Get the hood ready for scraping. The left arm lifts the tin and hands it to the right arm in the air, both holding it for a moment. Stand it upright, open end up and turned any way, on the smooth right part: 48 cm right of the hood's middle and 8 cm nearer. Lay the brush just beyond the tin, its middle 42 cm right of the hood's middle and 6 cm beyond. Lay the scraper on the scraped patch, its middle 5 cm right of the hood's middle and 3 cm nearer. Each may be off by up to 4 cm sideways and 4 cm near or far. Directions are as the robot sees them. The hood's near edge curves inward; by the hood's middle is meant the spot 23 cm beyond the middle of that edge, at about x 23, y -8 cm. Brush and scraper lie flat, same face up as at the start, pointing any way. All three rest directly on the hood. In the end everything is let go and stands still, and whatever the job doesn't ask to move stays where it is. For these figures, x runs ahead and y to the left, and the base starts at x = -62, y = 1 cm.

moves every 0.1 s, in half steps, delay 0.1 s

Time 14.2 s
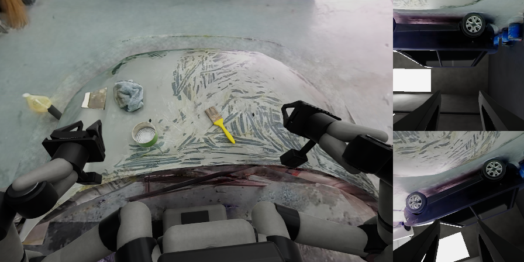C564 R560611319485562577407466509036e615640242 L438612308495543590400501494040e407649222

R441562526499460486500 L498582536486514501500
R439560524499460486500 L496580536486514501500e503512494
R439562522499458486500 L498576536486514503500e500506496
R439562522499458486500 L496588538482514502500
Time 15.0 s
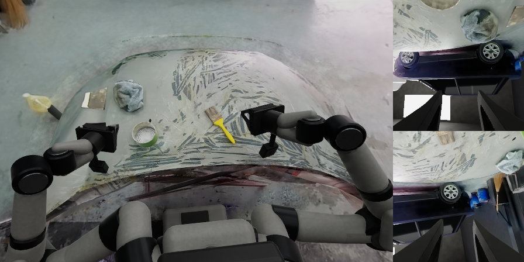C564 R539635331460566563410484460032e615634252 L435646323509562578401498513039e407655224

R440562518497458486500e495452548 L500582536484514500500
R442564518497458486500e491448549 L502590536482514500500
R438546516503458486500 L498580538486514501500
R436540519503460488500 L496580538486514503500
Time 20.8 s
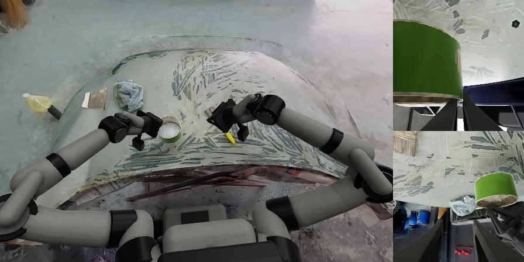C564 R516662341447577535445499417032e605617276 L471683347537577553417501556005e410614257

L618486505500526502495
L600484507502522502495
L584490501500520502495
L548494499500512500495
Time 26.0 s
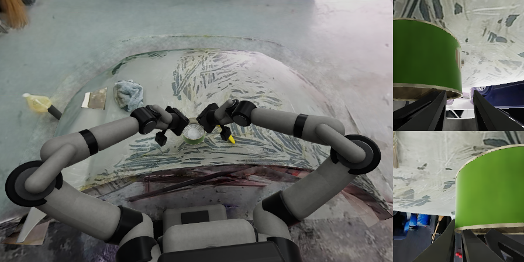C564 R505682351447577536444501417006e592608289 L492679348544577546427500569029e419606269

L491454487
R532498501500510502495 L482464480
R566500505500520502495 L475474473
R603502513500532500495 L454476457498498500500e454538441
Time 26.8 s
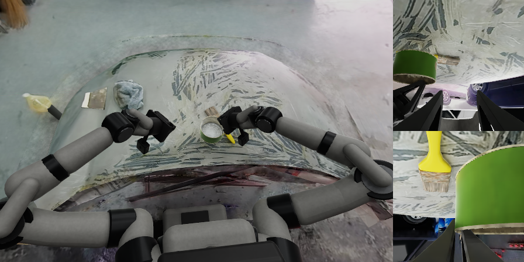C564 R532684352459577549422498437006e609620273 L475669335542578547424502565046e407617249

R621498517504542500495 L404502480496476500500
R619498515502542500495 L403506482496474500500e486578440
R619500513502540500495 L403508482496474500500e492576443
R621500513502542502495 L399516481494472497500
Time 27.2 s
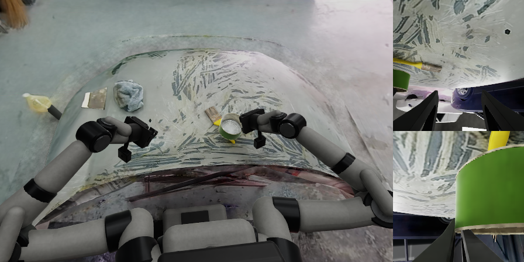C564 R554684354473577558408498460006e616634259 L458668330534579551415503553047e403630237

R625502515502544502495 L397522481492472499500
R625502513500544500495 L399514481494472499500
R620504509500542500495 L399510483494472499500
R620504509500542502495 L397512481494472499500
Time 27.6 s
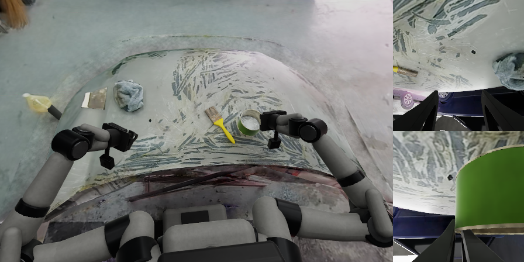C564 R578684357490576564401497487006e617645251 L439672327526582552407506537047e403640229

R622508507498542502495 L398514479494472501500
R624508507498542500495 L402512477494472499500
R624504507500542500495 L404514478492474499500
R624504507500542500495 L402512479492474499500
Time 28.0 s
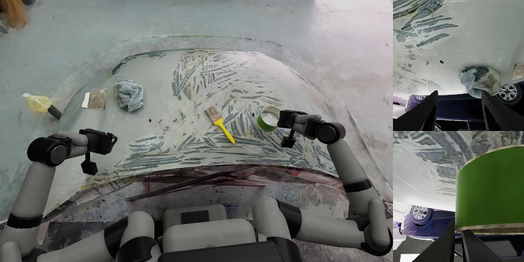C564 R601685359507576564401496515006e617649247 L419674323515584552402506519047e404645224

R624504507500542500495 L404512478492474499500
R622504509500540502495 L404516476492474499500
R624508507498540502495 L404518474492474497500
R618514507498536500495 L404518474492474497500
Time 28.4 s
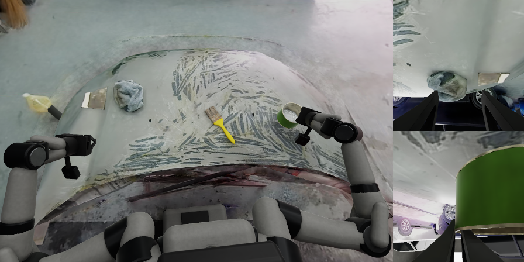C564 R625687360522577560409494541006e617649247 L400675320506586551400506501047e405647223

R608514509500532498495 L404520474492474497500
R568536507500520498495 L406518474492474499500
R534556504500510498495 L406520474490474499500
R508552501 L408518476490476499500
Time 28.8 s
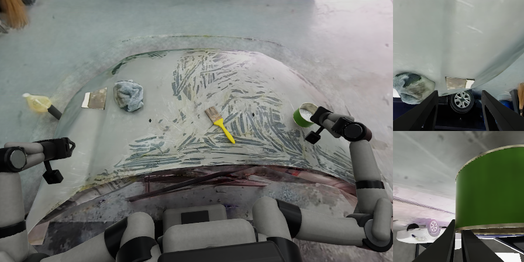C564 R640693362531576557417493555006e617648249 L381678316498587549402507483047e405647223

R504542496 L408516476490478499500
R502524500 L423512482492480499500
R502516502 L435512485494484499500
R502510500 L467506492498492500500
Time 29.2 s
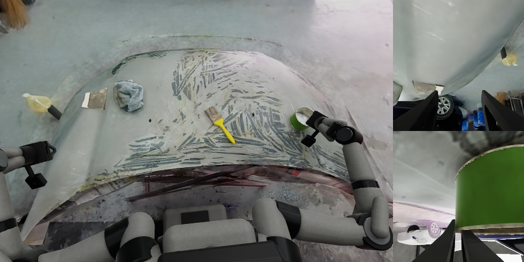C564 R640699361531577556417493555006e617648249 L365681311492590542405507469047e404645225

R502508498 L486498501
R502504498
hold
hold
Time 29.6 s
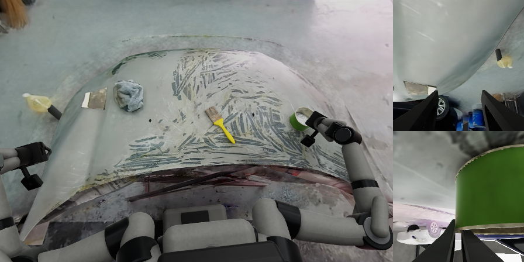C564 R640700361531577556417494555006e617648249 L363681311491590542406506467047e403645226

R504502500
hold
hold
hold
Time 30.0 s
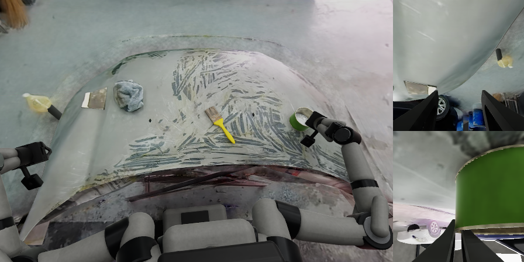C564 R640700361532577556417494555006e617648249 L363681311492590543406507467047e403645226

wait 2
R500498500498500500527
R500498500498500500527
R500498498500500500522
hold
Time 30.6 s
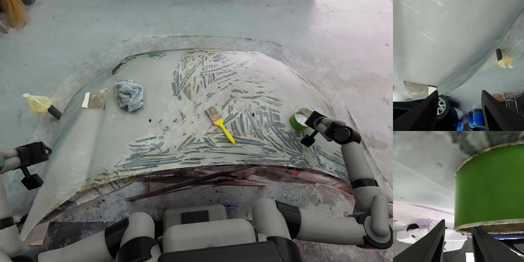C564 R640700361532577556417495555031e617648249 L363681311492590543406507468047e403645226

hold
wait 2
R498480496
R497462494
R492436483
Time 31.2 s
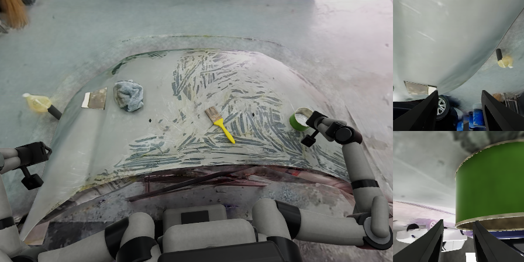C564 R640698361532576556417495555031e617648248 L363681311492590543406507468047e403645226

R479424474
R451426467498490500540
R424442460496482500540
R400472461492470499540
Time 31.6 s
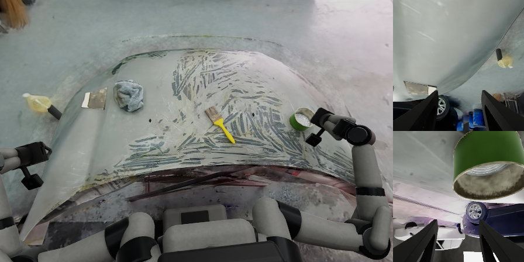C564 R631683355529577557413496549064e616652244 L363681311492590543406507467047e403645226

R395496465490466499526
R393512467488462499515e493518491
R395510469490462497505e494516495
R398498475492462497500
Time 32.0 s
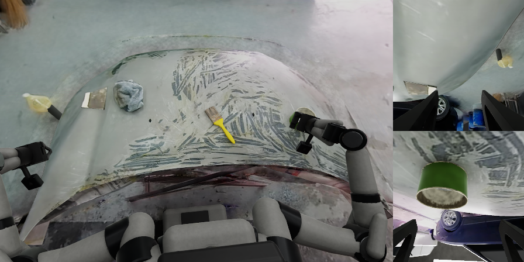C564 R610684348515581557404499526089e615654241 L363681311492590543406507467047e403645226

R398496477492462497500
R396496477492460497500
R392498476492460499500
R392498476492460499500
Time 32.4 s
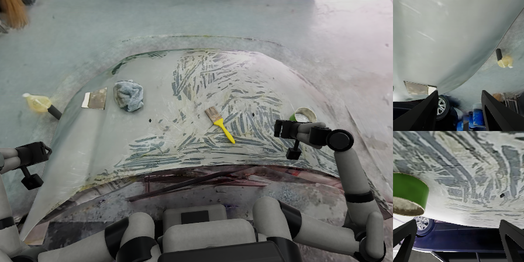C564 R591685343502584555400502501089e616653242 L363681311492590543406507467047e403645226

R392498474492458497500
R392500472490458497500
R394502473490458499500
R392502472490458499500
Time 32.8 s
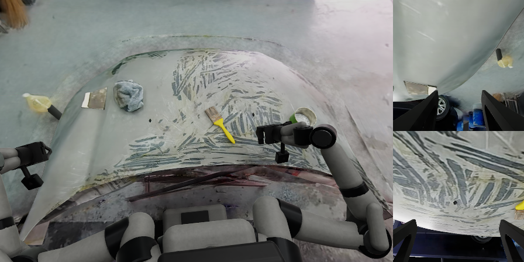C564 R573685339491586550403503477089e617648247 L363681311492590543406507467047e403645226

R394502473492460497500
R396500475492460495500
R394500475492460495500
R394500475492460495500
